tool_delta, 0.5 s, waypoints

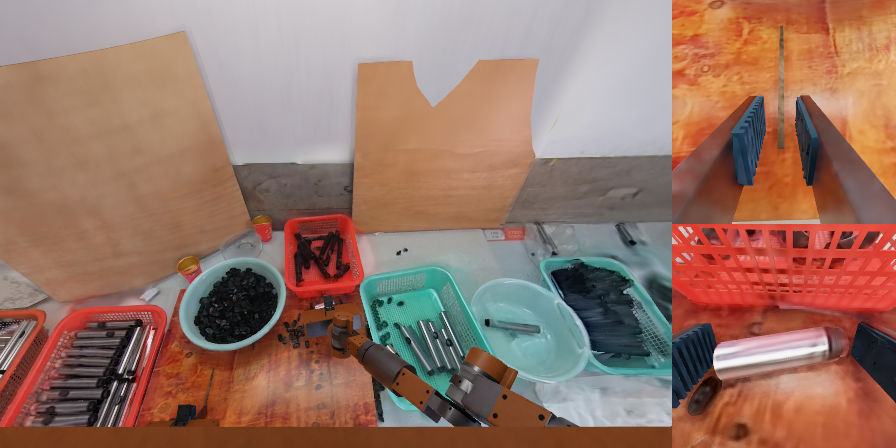R -34 909 506, -15 64 75, 98 1 19, 87. L -346 892 203, -2 76 65, 100 0 3, 19. Base. Camera 946, 0 73 69, 100 1 0

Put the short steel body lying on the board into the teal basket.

R498498502501500499479 L500500483500500500501 B500500500
